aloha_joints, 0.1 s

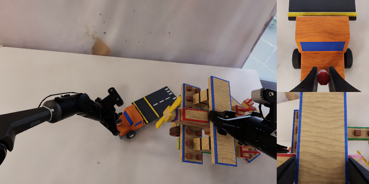R joints -3 54 -57 34 58 -12, 259 -219 326, 68 38 -63, 14 -91 -40, 63. L joints -23 98 -56 -35 28 57, 341 92 99, 31 -40 -86, -79 -62 0, 14. Camera 2 -36 733, 60 8 -79, 13 -99 0
[-0.396, 1.715, -0.975, -0.618, 0.492, 0.999, 0.14, -0.060, 0.943, -0.988, 0.591, 1.004, -0.214, 0.63]

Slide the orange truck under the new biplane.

[-0.356, 1.650, -0.883, -0.645, 0.495, 1.062, 0.00, -0.060, 0.943, -0.988, 0.591, 1.004, -0.214, 0.23]
